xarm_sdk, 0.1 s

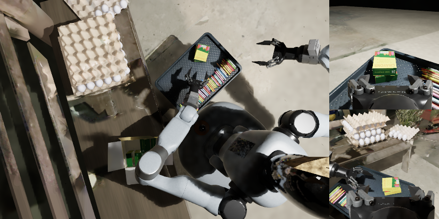R 279 -391 245, 74 35 -57, 41 -91 -2, 85. L 435 -231 24, 35 -85 -41, -92 -39 2, 86. Camera 404 111 1242, 3 -4 -100, -78 -63 0
right.set_servo_cartesian([278.8, -391.2, 244.9, -178.4, -55.2, 23.1])
right.set_gripper_position(707)
left.set_servo_cartesian([435.1, -231.1, 24.5, 177.4, -66.0, -65.0])
left.set_gripper_position(714)

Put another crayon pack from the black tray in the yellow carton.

right.set_servo_cartesian([278.9, -391.0, 244.9, -178.4, -55.2, 23.1])
right.set_gripper_position(715)
left.set_servo_cartesian([439.1, -228.1, 22.5, 178.7, -65.9, -65.7])
